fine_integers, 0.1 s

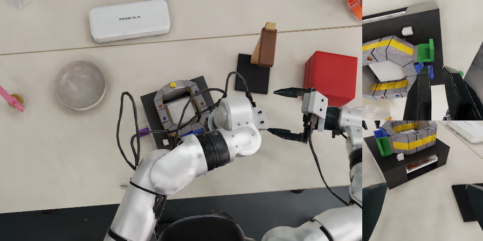R 291 -211 111, 33 89 -31, 94 -35 -1, 82. L 250 -64 129, -3 15 -99, -100 -7 1, 14. Camera 93 22 938, 24 -3 -97, -12 -99 0
29118,-21054,11106,-17440,-11910,-12468,8242,25007,-6432,12932,-22299,20726,1831,1371

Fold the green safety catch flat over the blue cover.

29108,-21055,11093,-17429,-11910,-12483,8260,25049,-6393,12964,-22299,20669,1803,1310
